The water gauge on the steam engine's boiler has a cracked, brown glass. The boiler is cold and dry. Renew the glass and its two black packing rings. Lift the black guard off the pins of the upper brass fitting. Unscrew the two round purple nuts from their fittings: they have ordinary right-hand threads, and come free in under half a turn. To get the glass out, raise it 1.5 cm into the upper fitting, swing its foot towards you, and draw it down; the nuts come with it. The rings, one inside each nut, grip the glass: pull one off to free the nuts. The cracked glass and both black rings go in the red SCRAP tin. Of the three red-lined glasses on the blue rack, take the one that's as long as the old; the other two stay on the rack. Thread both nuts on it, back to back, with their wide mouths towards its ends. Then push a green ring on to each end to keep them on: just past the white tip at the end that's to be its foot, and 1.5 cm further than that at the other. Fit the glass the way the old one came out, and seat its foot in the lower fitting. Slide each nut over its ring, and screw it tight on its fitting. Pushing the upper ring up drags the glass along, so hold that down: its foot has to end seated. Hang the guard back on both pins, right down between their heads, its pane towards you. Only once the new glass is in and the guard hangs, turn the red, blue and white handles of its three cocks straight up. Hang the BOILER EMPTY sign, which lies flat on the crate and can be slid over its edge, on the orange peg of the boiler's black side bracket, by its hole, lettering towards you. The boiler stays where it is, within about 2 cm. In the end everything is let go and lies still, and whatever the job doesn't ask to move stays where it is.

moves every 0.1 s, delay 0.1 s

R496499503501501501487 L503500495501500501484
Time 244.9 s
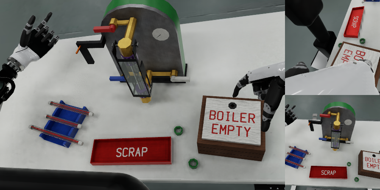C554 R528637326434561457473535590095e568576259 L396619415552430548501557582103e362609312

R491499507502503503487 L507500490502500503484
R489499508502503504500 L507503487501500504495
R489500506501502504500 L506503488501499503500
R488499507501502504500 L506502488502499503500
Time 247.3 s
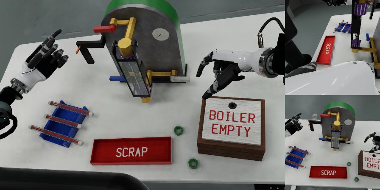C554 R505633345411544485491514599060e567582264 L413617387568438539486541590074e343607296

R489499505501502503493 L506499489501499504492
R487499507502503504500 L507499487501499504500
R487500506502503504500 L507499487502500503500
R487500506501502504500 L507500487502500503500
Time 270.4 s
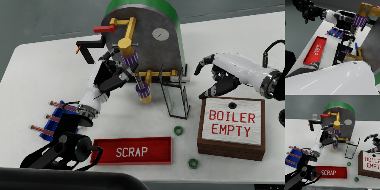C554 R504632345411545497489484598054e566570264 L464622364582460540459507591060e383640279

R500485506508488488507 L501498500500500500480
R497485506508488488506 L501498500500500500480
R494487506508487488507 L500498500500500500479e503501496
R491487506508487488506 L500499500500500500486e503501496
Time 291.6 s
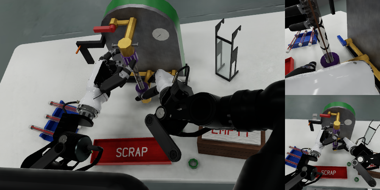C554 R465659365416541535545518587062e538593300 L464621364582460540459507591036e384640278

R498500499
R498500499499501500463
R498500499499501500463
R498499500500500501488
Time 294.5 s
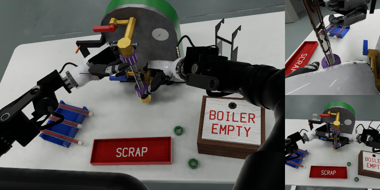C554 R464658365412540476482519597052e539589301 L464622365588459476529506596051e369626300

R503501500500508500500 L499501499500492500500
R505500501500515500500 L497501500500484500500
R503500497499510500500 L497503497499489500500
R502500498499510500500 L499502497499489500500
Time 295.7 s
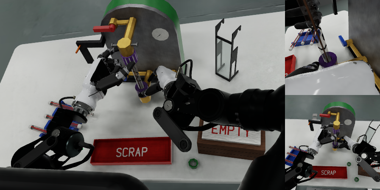C554 R467658366416541535545519587052e540593299 L463621364583460539460505592051e378638284

R493501496 L504501498
R498500499 L500502500
L499502500
R499500499500500500467 L499502500499500501467
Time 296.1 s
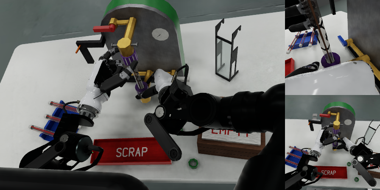C554 R465658365416541535545519587052e538594300 L464621364582459540459506591051e381639282

R499500499500500500467 L499501500499500500467
R499500499500500500487 L500499500500500500488
R499501500500500500490 L500499500501500500491
R499501500500500500490 L500499500501500500491
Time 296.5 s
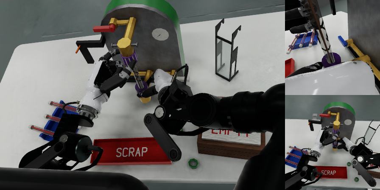C554 R465658365415540535545519587037e538594299 L464622364582460541458507591036e381639282

R500500500500500500491 L500500500500500500491
R500500500500493500490 L500500500500508500490
R499500500500485500490 L500500500500516500490
R500500500500482500490 L499500500501520501490
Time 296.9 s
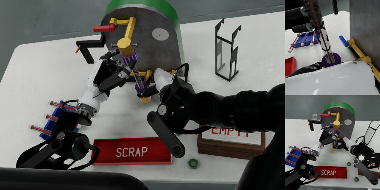C554 R465658365412541526536519592036e540593299 L464622364586459532469508595036e377637284

R501500500500482500490 L500500500501520501490
R501500500500483500490 L500500501501520501490
R501500500500483500490 L500500501501520501490
R501500500500490500490 L500500500501511501490
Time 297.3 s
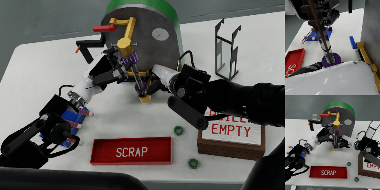C554 R464658365409541502510518598036e543592297 L464622364591459505498507600036e370633290

hold
hold
hold
R500500500500492500490 L500500500500509500490
R500500500500485500490 L500500500500517500490
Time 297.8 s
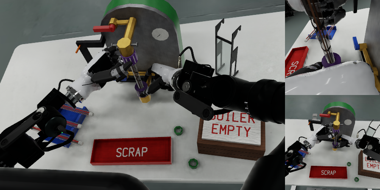C554 R465658365409540496503518598036e542591298 L464622364591459498505507600036e368630294

R500500500499483500490 L500500501500519501490
R500500500499482500490 L500499502501519500490
R499500501500490499527 L500499502501511500490
R499500501500498499527 L500499502
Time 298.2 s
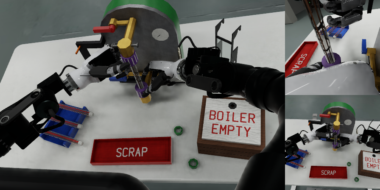C554 R465658365412540476482519597040e539590300 L464622364588460476529506596036e368625301

R499500500500500500514
hold
hold
hold
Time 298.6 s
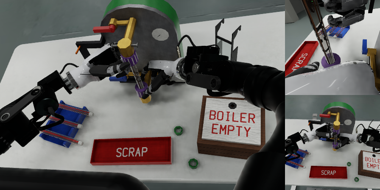C554 R464658364412541476482519596052e540590300 L464622364588460476529507595035e369625301

hold
R501500501500507500500
R503499501500515500500
R504499498500510500500
R503500498500510500500
R502500501500516500500
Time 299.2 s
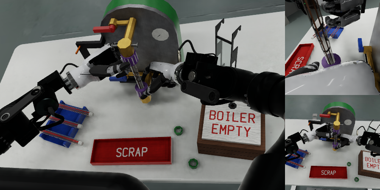C554 R465658365409541492499518598052e542590298 L464622364588460476529507595035e369625301

R500500497499518501500
R501500497500518501500
R500501497500517500500
R499501497499517500500
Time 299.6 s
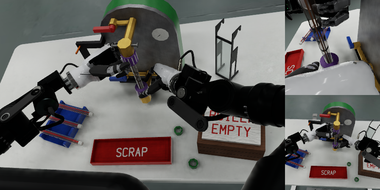C554 R466658365410541517526518595053e542592298 L464622364588460476529507595035e369625301

R495501497499517501500
R493501497500516501500
R493501496500508501500
R494500497
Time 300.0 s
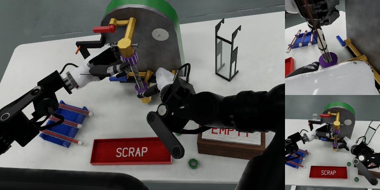C554 R465658365415541535545519587053e539594299 L464622364588460476529507595035e369625301

hold
hold
R500500500500500500467
R500500500500500500467
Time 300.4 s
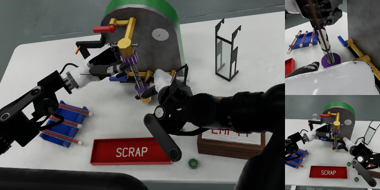C554 R465658364415540535545519587041e538594300 L464622364588460476529507595035e369625301

R500500500500500500487
R500500500500500500490
R500500500500500500490
R500500500500500500490
R500500500500493500490
R500499500500485500490
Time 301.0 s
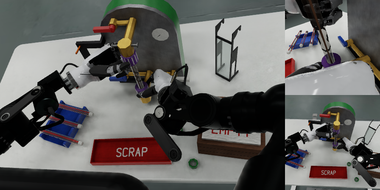C554 R464658364414541531541519589037e539594299 L464622364588460476529507595035e369625301

R501499501500482500490
R501499501500483500490
R501500501500483500490
R501499501500483500490
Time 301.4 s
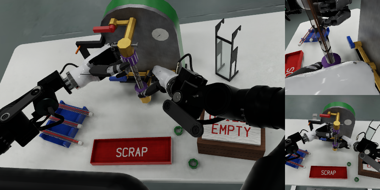C554 R464658364409540508517519597037e542592298 L464622364588460476529507595035e369625301

R501499501500482500490
R501499501500482500490
R501500502501483500490
R501500502501483499490
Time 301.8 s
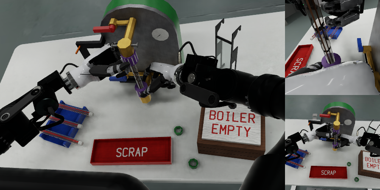C554 R464658364410540483490519598037e541591299 L464622364588460476529507595035e369625301

R500500501500490499490
hold
hold
hold
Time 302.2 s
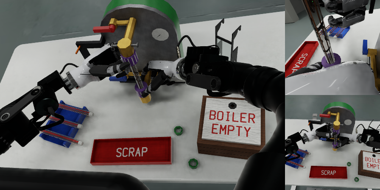C554 R464658364412540476482519597037e539590300 L464622364588460476529507595035e369625302

hold
R500500501500500500526 L500500501500500500527
R501500501500500500526 L500500501500500500527
R500500500500500500513 L500500500500500500514
R500499499 L500501499500500500505
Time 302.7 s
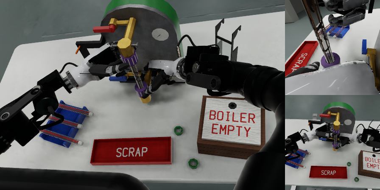C554 R465658365412541476482519597052e539590300 L464622364588460476529506596050e369625302

hold
hold
hold
R501500500500504500500 L499501499500494500500
R501499500500507500500 L498501499500487500500
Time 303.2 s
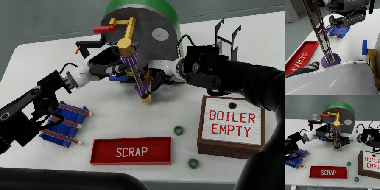C554 R465658365412541478484519597052e539590300 L464621365589459480525506597050e368626300

R501499499500506500500 L497502497499488500500
R502500499500507500500 L498502497499487500500
R501500500500510501500 L499502498499483500500
R500500498499510501500 L501501497499481500500
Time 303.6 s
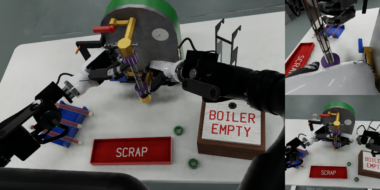C554 R465657365410541488495518598052e542590299 L462622365592460500502506600050e368630293

R500501498499510501500 L502501496499481500500
R500500499500510500500 L502501495499482499500
R500501498499510500500 L502501496499482499500
R498501498499510501500 L504501497499481499500
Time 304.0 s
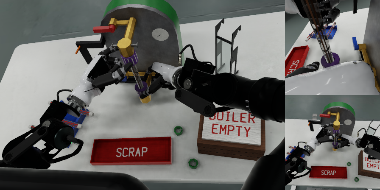C554 R465657365409541502510519598052e543591297 L462622364588460527473506596050e374636286

R497502498500510501500 L506499497499481499500
R496501498500505501500 L506499497499490499500
R496501497 L505500498
L500502500
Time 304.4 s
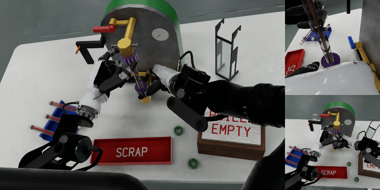C554 R465658365409541510518518597052e543592297 L464621363582460541458506591051e381639282

hold
R499500500500500500467 L500501500500500500468
R499500500500500500467 L500501500500500500468
R499500500500500500487 L500501500500500500488
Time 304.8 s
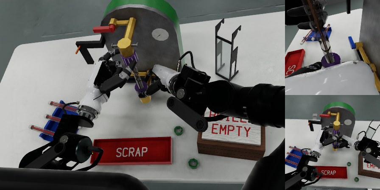C554 R464658364409541509518519597037e543592297 L464621363582459541458506591036e381639282

R500500500500501500490 L500501500500500500491
R499500500500500500490 L500501500500500500491
R499500500500500500490 L500501500499500500491
R500500500500496500490 L500501500499508500490
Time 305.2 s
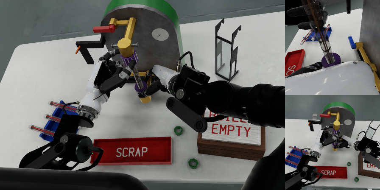C554 R464658364409541510518519596037e543592297 L464622363582459541458506591036e379638283

R499499500500493500490 L500501501500516500490
R500499500500492500490 L499501501501519501490
R500499500500492500490 L499501501501518501490
R500499501500492500490 L499501501501518501490
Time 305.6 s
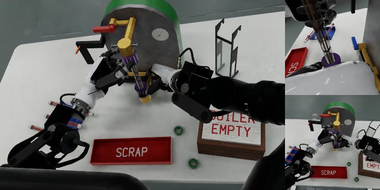C554 R464658364408540499508519598037e543591297 L464622364589458519482507598036e373635287

R500499501500491500490 L500501501501518501490
R499500501500491499490 L500501501501518502490
R499499501500492499490 L500501501500519502490
R500499501501492500490 L500501501501519501490
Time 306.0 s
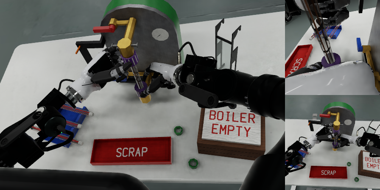C554 R464658364409541488495520598037e542591298 L464622364591459495509508599036e368630294

R500499501501492500490 L500500501501518501490
R500499501500492500490 L500499501501518501490
R499499501500491500490 L500499502501519501490
R499500501500495500490 L501498502501511500490
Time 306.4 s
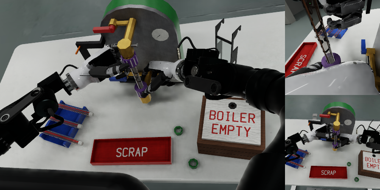C554 R464658364412540476483519597037e540590300 L463623364586459470536507593036e369624302

L502497503
L501498500
L501498500
L501498500
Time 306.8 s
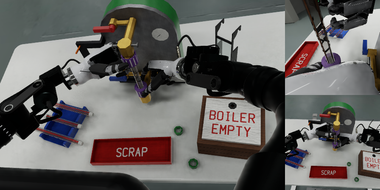C554 R464658364412540475482519596037e539590300 L464623364586459468538507592036e371623305

L501498500
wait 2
R500497500500498500490 L500502500
R500494500500496500490 L500505500
R500494500498501498490 L499507499501497497490
R501495499495507495490 L498507499502494494490
R501494499497507497490 L498509499500493496490
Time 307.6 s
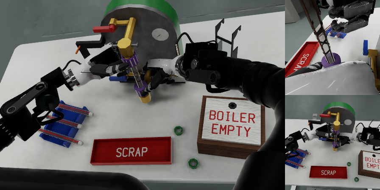C554 R464657364413542476485524596037e539589301 L463623364585456470534502594036e371624304

R501493499500505500490 L499509498499494499490
R500495501503505502490 L500507499498494504490
R500495501505505504490 L502508499496493508490
R499495501506505505490 L501507499496493509490
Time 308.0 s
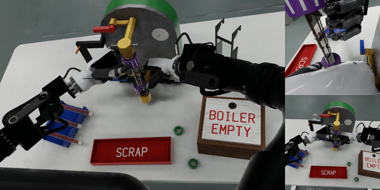C554 R464655365411542484492520598037e541588299 L464625365589458480524505597036e370627300

R499495501507505506490 L501508499496494509490
R499495501504505504490 L500506499498494505490
R499494500501505502490 L501507498499494502490
R499489500499504501490 L501509498500496503490
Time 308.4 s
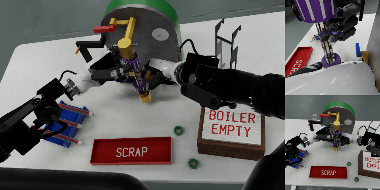C554 R464654365408539493498514599037e544589297 L464626365593464490514509599036e367627297

R500484500497504501490 L500511498500499504490
R500482500497504501490 L500511498500500505490
R499485500 L499510499500500504490
R499486500498503501490 L499509499500500504490
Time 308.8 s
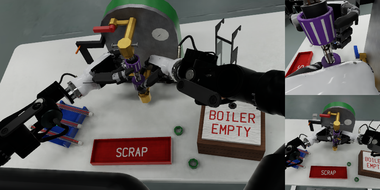C554 R464649365408538496503518598037e545586297 L464628364594468490513508599036e367628297

R500484500497504501490 L499511499500500504490
R500482500498503500490 L499513499500500505490
R499485500499502500490 L499513499499500505490
R500492500 L498511500500499505490
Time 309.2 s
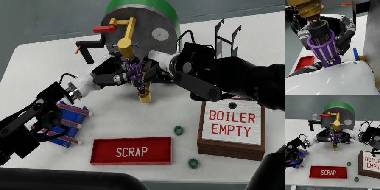C554 R464643364407538499508522597037e546584296 L464631364596473490512508599036e366628297

R501497501 L498512499501499506490
L499508499501500504527
L499504499500500501527
L499502500500500500514
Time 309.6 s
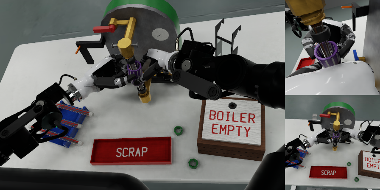C554 R464643365407538499508522597037e546583296 L464634364597477490511507599049e366627297

L499502500500500500505
L499503500
L500502499
hold
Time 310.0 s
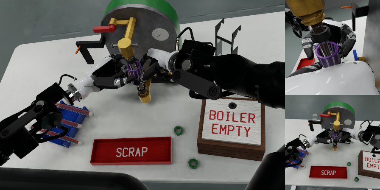C554 R464643365407538499508522597037e546583296 L464634364597477490511507599051e366627296

L495504500500499501496
L489507500501498501500
L486508501501497500500
L489506501
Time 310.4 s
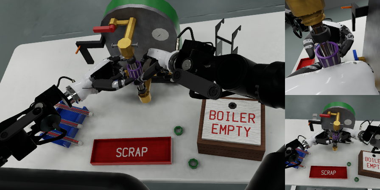C554 R464643365407538499508522597037e546583296 L461636364597478492509506599051e365628295

L491507501501498500492
L491510501502497500492
L491514501501497500500
L493512500
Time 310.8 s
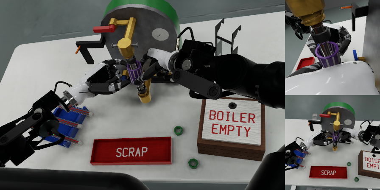C554 R464643365407538499508522597037e546583296 L457639364597478495506504600045e364629293

L497511499501498500500
L500511499
L501512498500498500500
L501510499
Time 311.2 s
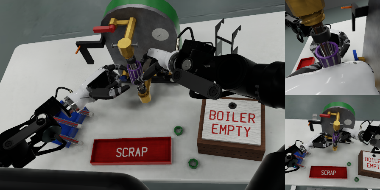C554 R464643365407538499508522597037e546583296 L457644364597478497504503600045e364630291

L501509499501499500500
L503506500501498500500
L505504500
L507503499
